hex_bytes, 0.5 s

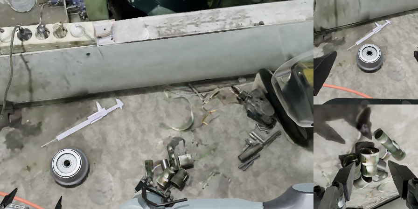R 7 1139 203, 15 89 43, -81 -14 58, 48. L -262 951 152, 14 57 81, 99 1 -17, 101. Camera 1201, 0 93 36, 100 0 0

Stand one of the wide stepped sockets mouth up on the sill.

8087D498C81379D8608648057FD801800800800000
